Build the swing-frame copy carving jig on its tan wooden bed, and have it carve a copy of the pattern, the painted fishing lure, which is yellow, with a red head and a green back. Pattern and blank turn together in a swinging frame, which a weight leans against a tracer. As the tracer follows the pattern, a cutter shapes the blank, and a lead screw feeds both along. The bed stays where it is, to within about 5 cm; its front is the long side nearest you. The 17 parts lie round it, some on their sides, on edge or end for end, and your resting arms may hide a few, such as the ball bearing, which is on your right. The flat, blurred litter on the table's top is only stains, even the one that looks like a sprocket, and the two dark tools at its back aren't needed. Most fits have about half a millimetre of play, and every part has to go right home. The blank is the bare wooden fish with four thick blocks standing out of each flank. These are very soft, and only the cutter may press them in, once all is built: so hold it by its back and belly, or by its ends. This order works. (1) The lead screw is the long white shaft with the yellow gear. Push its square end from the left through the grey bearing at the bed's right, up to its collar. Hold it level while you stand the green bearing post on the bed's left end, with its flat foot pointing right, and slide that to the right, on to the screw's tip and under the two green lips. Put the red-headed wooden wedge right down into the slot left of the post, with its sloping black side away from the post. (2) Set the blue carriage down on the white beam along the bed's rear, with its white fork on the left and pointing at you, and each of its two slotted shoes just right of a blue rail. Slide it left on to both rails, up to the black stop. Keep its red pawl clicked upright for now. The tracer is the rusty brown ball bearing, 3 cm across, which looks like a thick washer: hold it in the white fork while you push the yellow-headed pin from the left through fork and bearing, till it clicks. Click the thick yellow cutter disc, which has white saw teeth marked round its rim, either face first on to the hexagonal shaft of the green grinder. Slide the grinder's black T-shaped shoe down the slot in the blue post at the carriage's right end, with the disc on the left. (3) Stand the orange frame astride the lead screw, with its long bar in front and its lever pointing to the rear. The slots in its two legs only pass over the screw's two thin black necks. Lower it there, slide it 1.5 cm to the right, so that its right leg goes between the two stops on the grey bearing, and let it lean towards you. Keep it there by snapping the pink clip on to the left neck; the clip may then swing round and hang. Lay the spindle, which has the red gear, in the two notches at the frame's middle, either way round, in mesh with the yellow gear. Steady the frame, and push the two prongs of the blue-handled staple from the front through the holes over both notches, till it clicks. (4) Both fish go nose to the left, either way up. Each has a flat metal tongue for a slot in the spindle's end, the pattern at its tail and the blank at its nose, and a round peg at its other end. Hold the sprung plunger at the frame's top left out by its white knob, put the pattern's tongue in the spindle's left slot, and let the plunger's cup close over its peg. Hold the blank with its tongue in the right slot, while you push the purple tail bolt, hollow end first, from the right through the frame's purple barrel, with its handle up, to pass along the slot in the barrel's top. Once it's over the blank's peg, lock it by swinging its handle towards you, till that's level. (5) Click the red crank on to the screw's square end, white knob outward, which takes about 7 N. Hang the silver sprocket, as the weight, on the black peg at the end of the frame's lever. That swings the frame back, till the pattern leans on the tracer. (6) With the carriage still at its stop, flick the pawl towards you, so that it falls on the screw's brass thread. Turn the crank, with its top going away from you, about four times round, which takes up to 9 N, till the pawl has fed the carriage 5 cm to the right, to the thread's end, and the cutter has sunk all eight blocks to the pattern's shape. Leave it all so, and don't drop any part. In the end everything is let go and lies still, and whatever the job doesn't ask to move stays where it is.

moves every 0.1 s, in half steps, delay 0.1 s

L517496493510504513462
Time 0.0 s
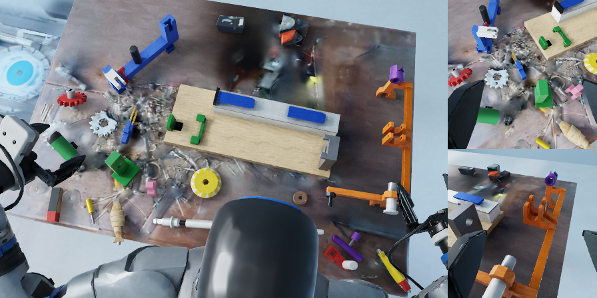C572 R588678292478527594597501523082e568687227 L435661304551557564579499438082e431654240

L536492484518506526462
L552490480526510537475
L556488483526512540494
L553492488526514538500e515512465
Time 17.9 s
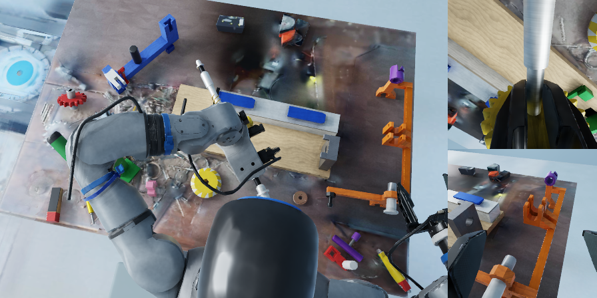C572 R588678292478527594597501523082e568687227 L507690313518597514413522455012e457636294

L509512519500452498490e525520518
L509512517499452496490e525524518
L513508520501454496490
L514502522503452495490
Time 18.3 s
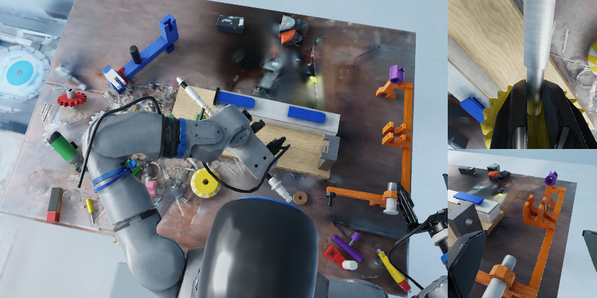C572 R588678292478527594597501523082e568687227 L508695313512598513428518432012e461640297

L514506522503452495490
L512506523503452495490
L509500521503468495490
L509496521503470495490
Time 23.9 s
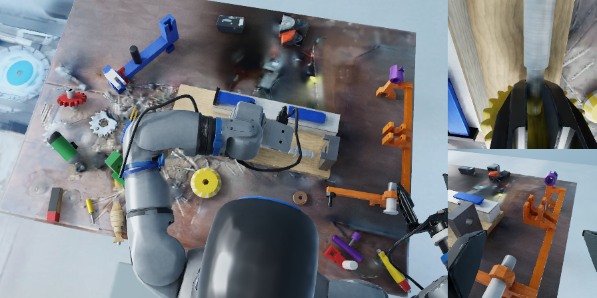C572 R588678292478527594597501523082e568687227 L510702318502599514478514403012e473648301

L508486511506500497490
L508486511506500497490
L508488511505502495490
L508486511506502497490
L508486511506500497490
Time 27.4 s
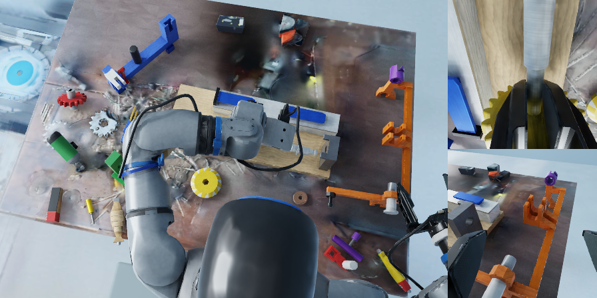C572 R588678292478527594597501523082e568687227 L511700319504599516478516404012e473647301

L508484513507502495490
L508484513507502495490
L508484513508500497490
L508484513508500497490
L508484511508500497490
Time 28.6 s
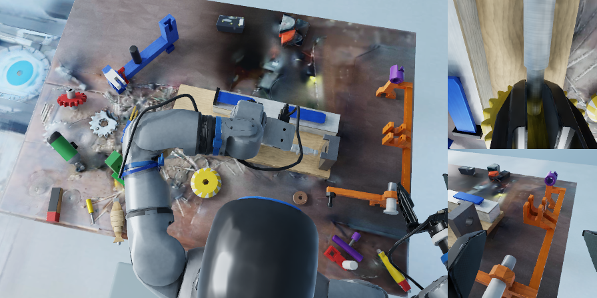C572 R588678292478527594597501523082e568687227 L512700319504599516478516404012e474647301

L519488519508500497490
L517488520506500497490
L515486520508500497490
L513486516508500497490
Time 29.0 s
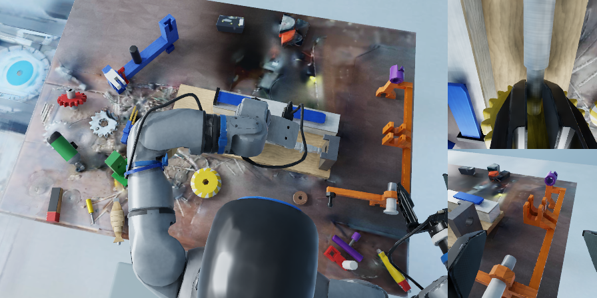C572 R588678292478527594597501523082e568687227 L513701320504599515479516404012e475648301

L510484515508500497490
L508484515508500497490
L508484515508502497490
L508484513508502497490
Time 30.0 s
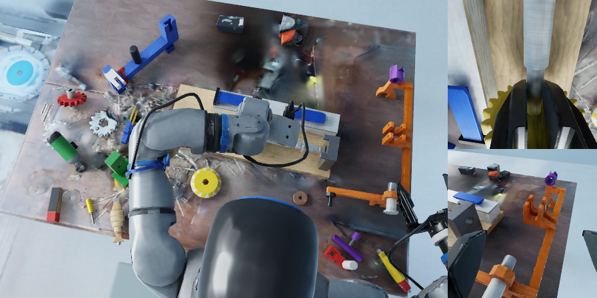C572 R588678292478527594597501523082e568687227 L514701321504599515479516404012e476648301

L508486511506502497490
L507488509506502497490
L507488509506502497490
L505488509506500497490
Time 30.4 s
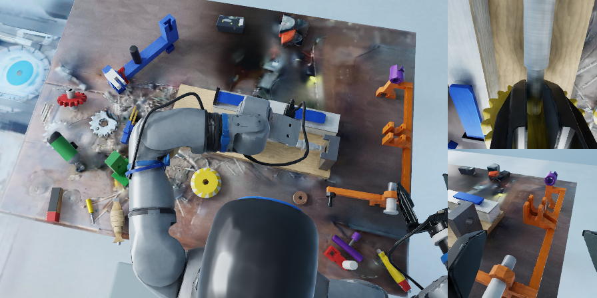C572 R588678292478527594597501523082e568687227 L514700321504599516479516404012e476647301

L505488507506500497490
L505488507506500497490
L505490507506500497490
L505490509
L505490509
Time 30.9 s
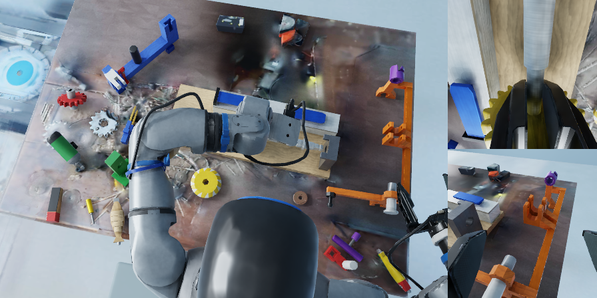C572 R588678292478527594597501523082e568687227 L514700322504599516479517404012e476647301

L507490507
L507490507
L507490507
L507490507
L507490507
L505492505
L504494501
L505492503
L503492504
L503490510
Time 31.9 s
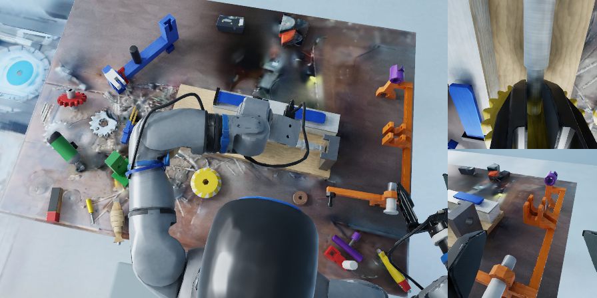C572 R588678292478527594597501523082e568687227 L514700321504598517479517404012e476648301

L506488511
L507488509
L507490509
L505490507
L505490507
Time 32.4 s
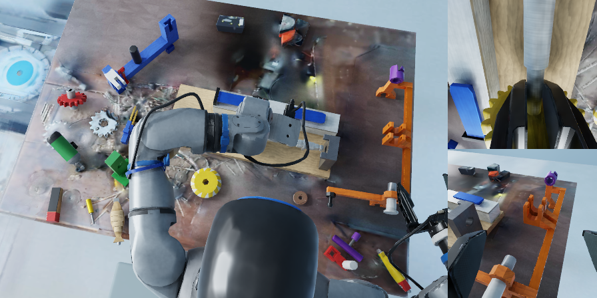C572 R588678292478527594597501523082e568687227 L514700321504599517479517404012e476647301

L505490507
L505490507
L505490507
L505490507
L505490507
L505490507
L505492505
L503496504
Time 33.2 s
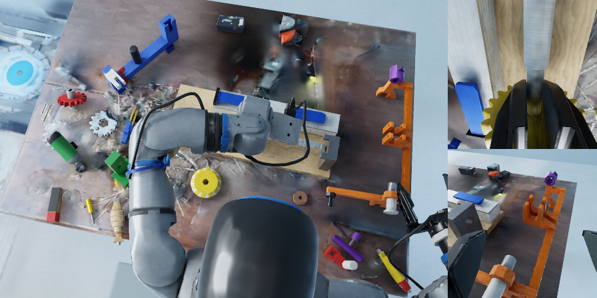C572 R588678292478527594597501523082e568687227 L515699322505598518479519404012e476647301

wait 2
L500502498498500500490
L497504496
L495508495496500503490
L493510493
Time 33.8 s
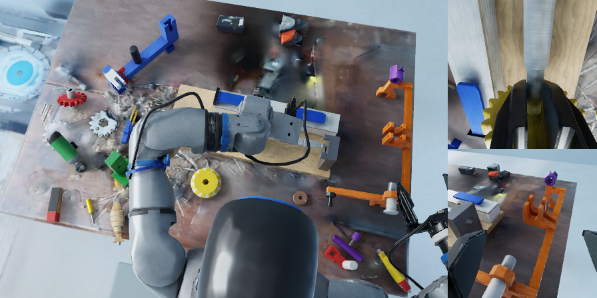C572 R588678292478527594597501523082e568687227 L515699322505598518479518404012e476647301

L493510493
L495508495
L495506497
L495506497
L496506499
L495506497
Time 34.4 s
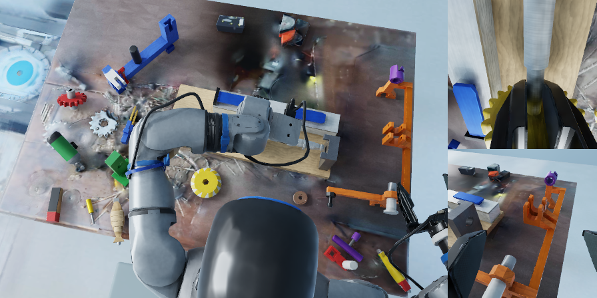C572 R588678292478527594597501523082e568687227 L514700322505598517479518404012e476647301

L496504499
L496504499
L496504499
L495504497
L495504497
L496504499
L496504499
L496504499
L496504499
L496504499
L496504499
L495504497
L495504497
L496504499
L496504499
L496504499
L496504499
L496504499
L498504498
L498504498
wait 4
L502502498
L504502497
L506500497
L508500497
L508500497498502500490
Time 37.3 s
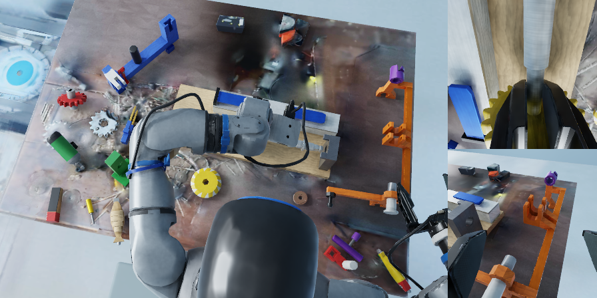C572 R588678292478527594597501523082e568687227 L514701321504599517479517404012e476648301

L508500497
L508498497498504500490
L508496497
L508496497
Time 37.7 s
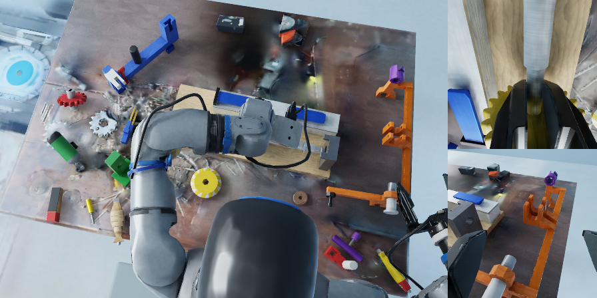C572 R588678292478527594597501523082e568687227 L515701321504599515478516404012e477648301

L508496499502502498490
L512496498
L516496500
L518496499500500500490
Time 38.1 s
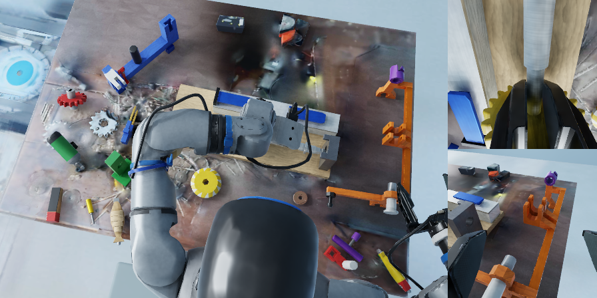C572 R588678292478527594597501523082e568687227 L515701320504599516478516404012e478648301

L520496497
L520496497500500500490
L514498496
L514498496
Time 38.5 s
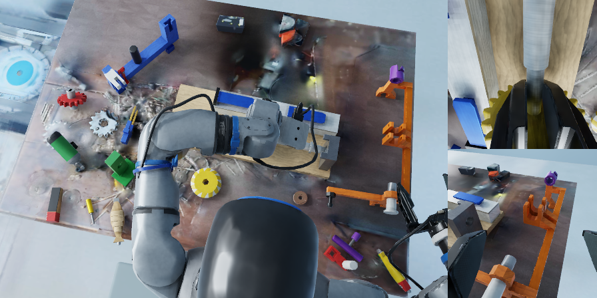C572 R588678292478527594597501523082e568687227 L518701320503599516478517404012e480648301

L516496496
L519496495e518488497
L519496495e516486498
L516498498
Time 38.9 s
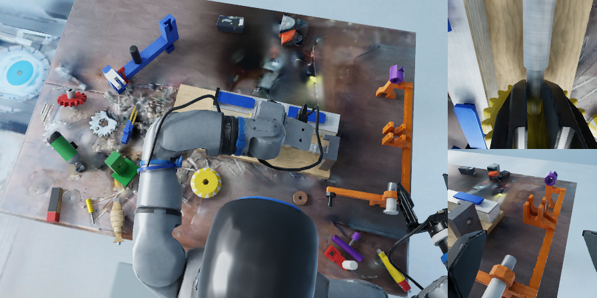C572 R588678292478527594597501523082e568687227 L520701320503599516478517404012e482648301

L512500498
L514498498
L514498496
L516496496
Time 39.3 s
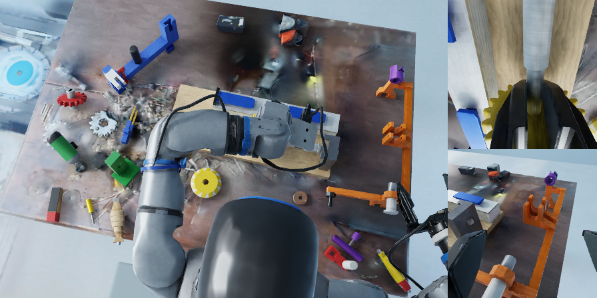C572 R588678292478527594597501523082e568687227 L522701319503599516478517404012e484647301

L516496496
L516496496
L514498496
L510498497500502498490
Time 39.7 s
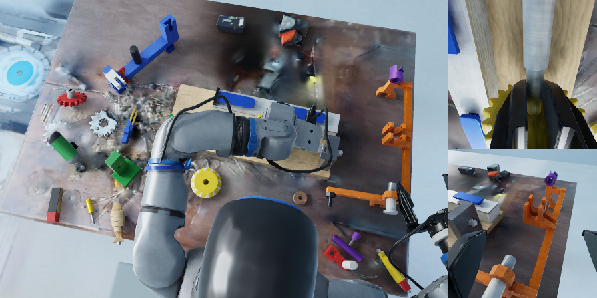C572 R588678292478527594597501523082e568687227 L524701319503599517478517404012e486647301

L508496497
L506496497
L506496497
L506496497
L506496497
L506496499
L506496499
L506498497
L506498497
L506496499
L506496499
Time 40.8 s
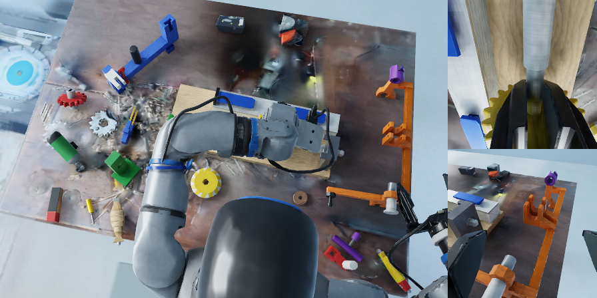C572 R588678292478527594597501523082e568687227 L524701319503599517478517404012e487647300

L506498499
L506496497
L506498497
L506498497
L504496499
L504496499
L506498499
L506498499
L506496499
L506496497
L506498497
L506498497
L504496499
L504496499
L506498499
L506498499500502498514
L504496499500502498512
L504498497500502498510
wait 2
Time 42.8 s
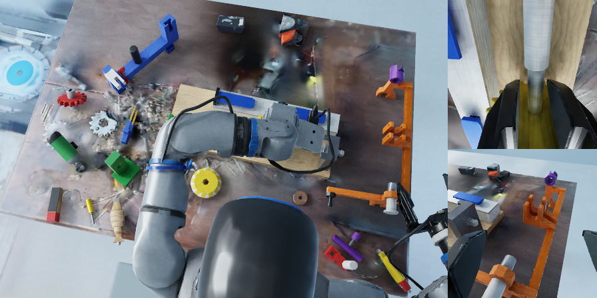C572 R588678292478527594597501523082e568687227 L525701319504599516478517404022e487647300

hold
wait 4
L499470494
L496442488
L504426475487500496524
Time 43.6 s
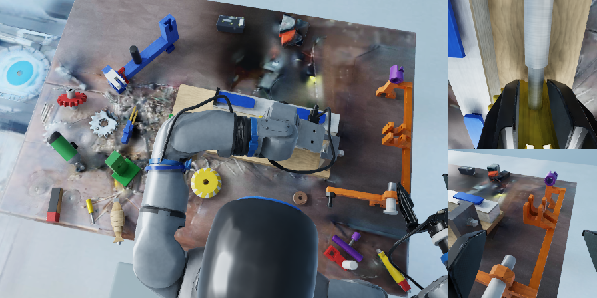C572 R588678292478527594597501523082e568687227 L525698319505598517478518404023e486645300

L513432466474502490524
L522446458463504481514
L526456458460504476500
L528464455460504474500
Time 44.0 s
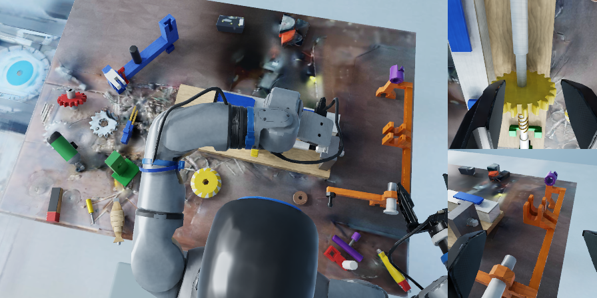C572 R588678292478527594597501523082e568687227 L527686313511599503477506403046e485638299

L528464455461504472500
L524466458461500470500
L522470458461498470500
L520472460463496467500
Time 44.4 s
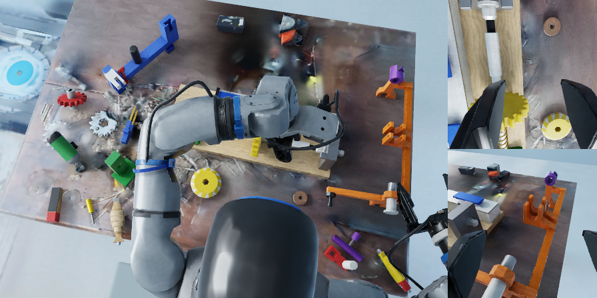C572 R588678292478527594597501523082e568687227 L531681307527594481476488404046e481638300

L521472462465496467500
L517470465466494465500
L515470465468492464500
L510470470470488464500
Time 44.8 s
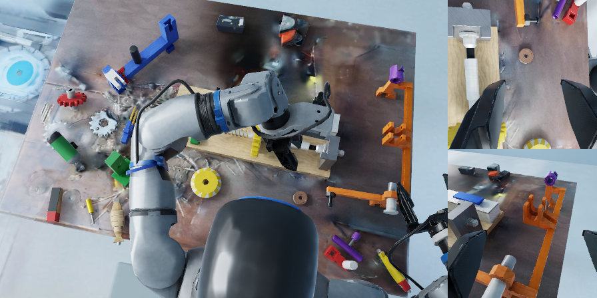C572 R588678292478527594597501523082e568687227 L533677301546582464477472407046e476644301

L508470474470486464500
R481494523501490494463 L503472481475486467500
R460486545504482485463 L502474484479488471500
R450484556503476481475 L500478486484490474500
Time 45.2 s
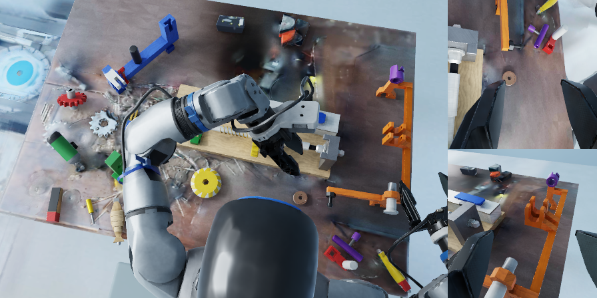C572 R587677294476527593597499526060e569687228 L534674298564565458480461410046e470652301

R442488555503474479494 L497480490484488474500
R440492556503472479500 L491480493484484474500
R437494552503474481500 L489480496486484476500e461524484
R435496550505474479500 L487480496488484476500e457522480
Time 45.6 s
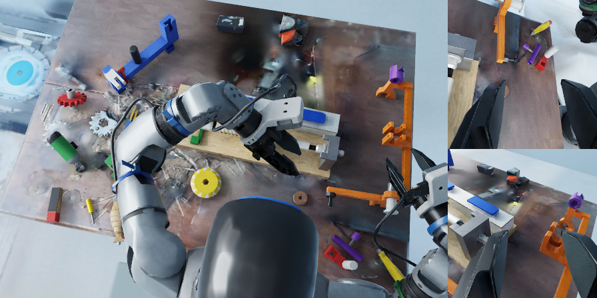C572 R577675304465528589591488540045e572687234 L532672298576551460484455412046e465658299

R430500547505474477500 L486480498488482476500
R436498542505474479500 L489484494486484478500
R433500537505474477500 L482482499490482477500
R427504536507474477500 L474482504490478475500
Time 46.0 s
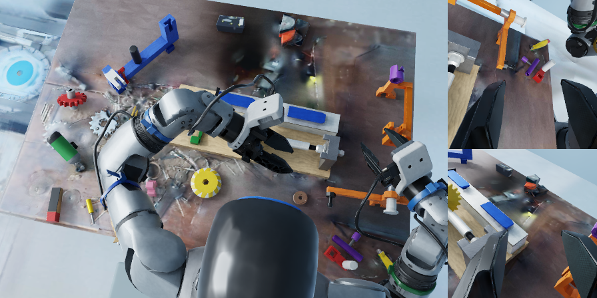C572 R566674312455531584582476553045e573686240 L529671299586539467489450414046e457663294

R436506530505478479500 L474484504493480479500
R433506524507476477500e510490527 L468482505495478479500
R429508523506474475500 L463484508495474479500
R438508518505478479500 L467486507495476483500
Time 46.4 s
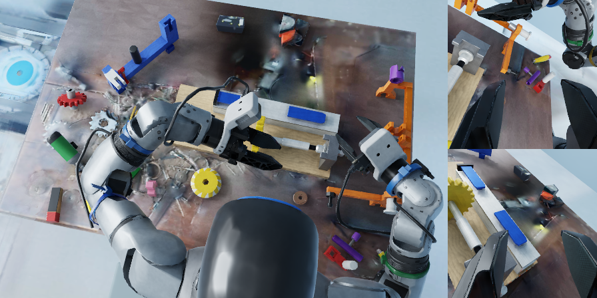C572 R555675317448535578569464563045e575685245 L523670301593529479498447415046e449667288

R433512514507476477500 L460482506499474482500
R431516511508474472500 L445486510499468482500e457518432
R445512508507480477500 L455488509500476486500e469518446
R450518502507480477500 L451482510504474485500
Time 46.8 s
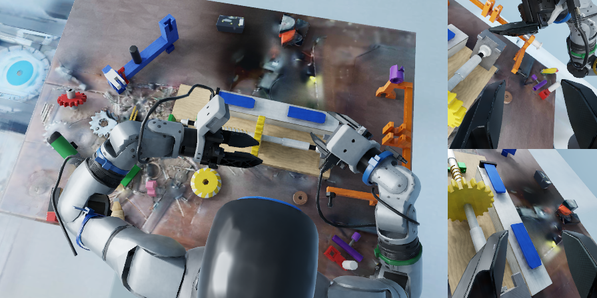C572 R544678319442540570553454571045e575683249 L515671303598521496509444418046e441669277

R447522498506478473500 L439488509504470489500
R453516499507480477500 L444494507503474491500
R459520494507482477500 L444484507509476493500
R462528490506482475500 L434490506507472495500
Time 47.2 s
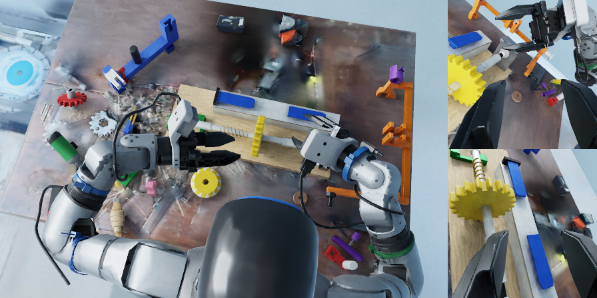C572 R535682318439547564538446575045e576682252 L505670305598516514521443420046e436671265

R466526489508482474500 L432500504506472497500
R472536486508482474500 L432494504510472500500
R479546483506482473500 L427498501510472502500
R483554480506482473500 L423504498509472505500e504512437
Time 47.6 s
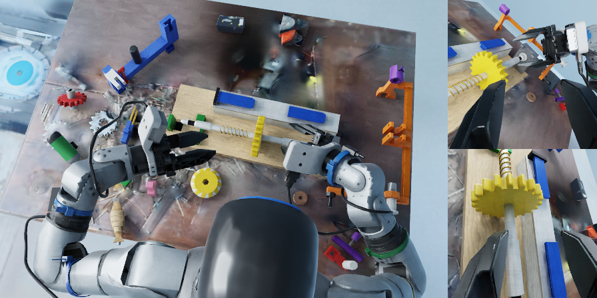C572 R530688316440555559521440577045e576682252 L493671306594515532534445424046e434672254

R492534489503490481500 L420506496509474509500
R495514497503494491500 L420510492510474511500
R499498504 L418514490508474513500
R501494506 L416516491510474513500
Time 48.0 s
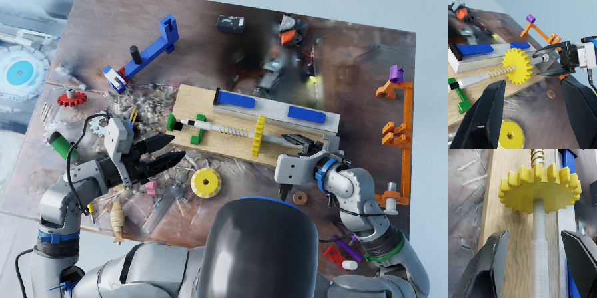C572 R529695313442560555510439578045e577681251 L479672306586517548550451428046e435673244

R501492506 L416516491511476517500
R501492506 L415520489511476517500
R501492506 L417522484511478519500
R501492506 L416526482513478520500
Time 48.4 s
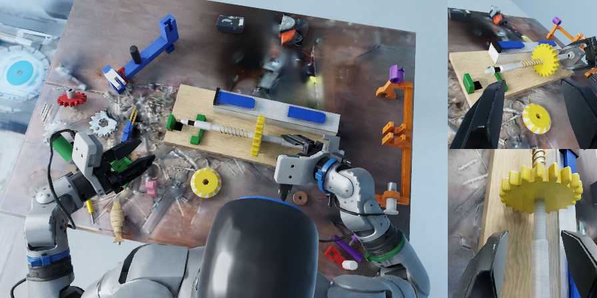C572 R529695313442561555510439578045e577681251 L464674305576519562564461433046e438673235

R501492506 L423526484512480523500
R501492506 L427536483512484524500
R501492506 L432542482512486526500
R501494506 L440544481512488524500
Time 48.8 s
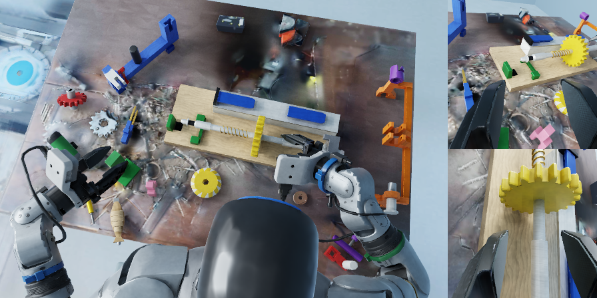C572 R528695313442560555510439578045e577681251 L451679303565521573575476439046e441674231

R501494506 L461548484507492521500
R503496504 L476546488505496517500
R501496504 L486544490504500514500
R500498502 L490538489502500512500
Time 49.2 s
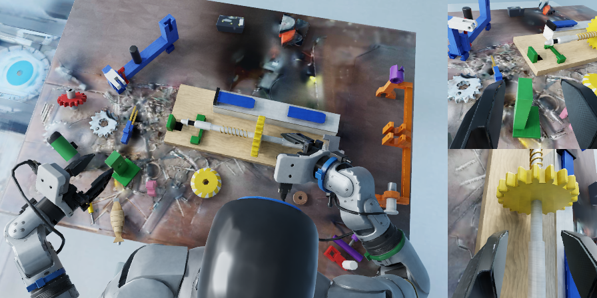C572 R528694313442560555510438578045e577681251 L444685301558523578581489443046e444677229

L495532491502500510500
L497526490499502508500
L498522490
L498520490499502504500
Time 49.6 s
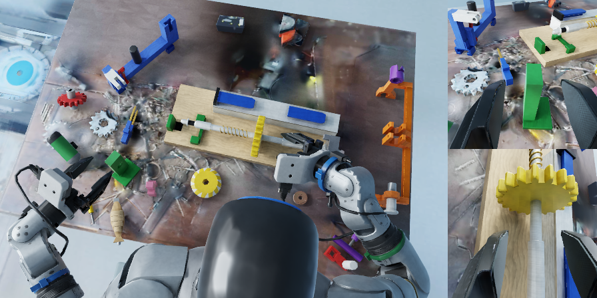C572 R528694313442560555510438578045e577681251 L442689301556524579582496443046e445680230

L500518490
L500518490499500504500
L498518490
L501514492
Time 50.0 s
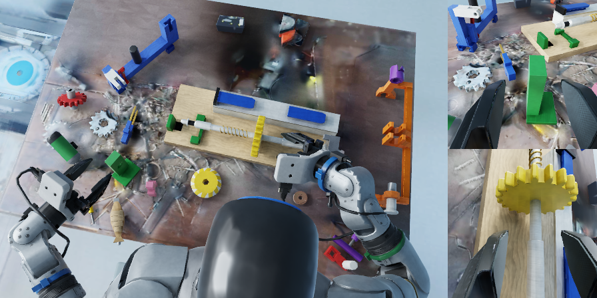C572 R529694314442560555510438578045e577681251 L441692301555524580583498444046e446680230

L503510491
L505508491e496486488
L505506491e496486488
L505504491
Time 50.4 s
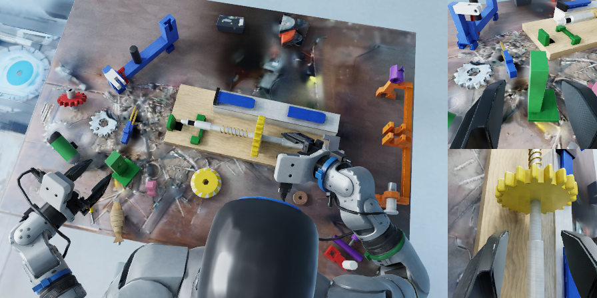C572 R529694314442560555510438578045e577681251 L441693301555525580583499444046e446681230

L505502493
L505504491
L505504491
L505504491
L505504491
L505504491
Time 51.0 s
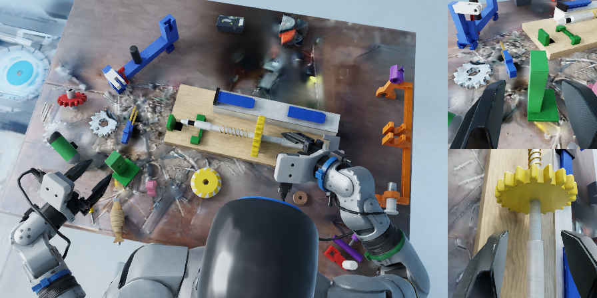C572 R529694314442560555510438578045e577681251 L441693301555525580583498444046e445680230

L503502493
L503500495
L503500495
L503502495
L503502495
L503502495
L503500495
L503500495
L503500495
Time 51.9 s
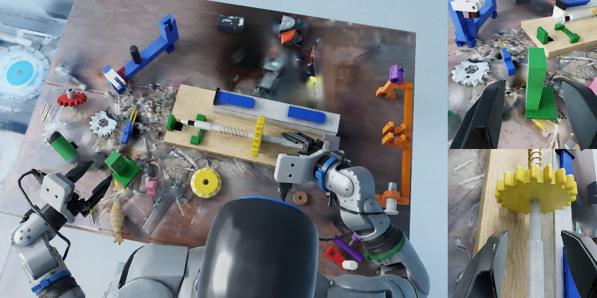C572 R529694314442560555510438578045e577681251 L441693300555525579582498443046e445680229

L503500495
L501500496
hold
hold
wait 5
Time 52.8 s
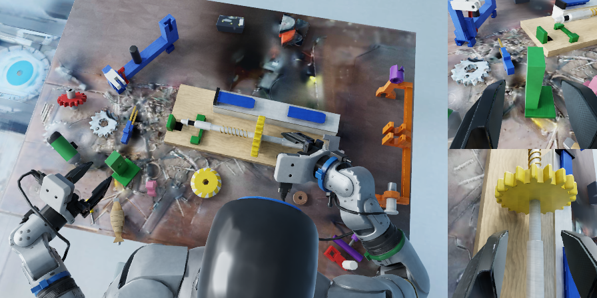C572 R529694314442560555510438578045e577681252 L441693300555526579582498443046e445679229

hold
R492508511502502500500 L512506512502502502500
R485516519 L522510523
R481522521 L525512529503504504500
R484522517498502498500 L520512523
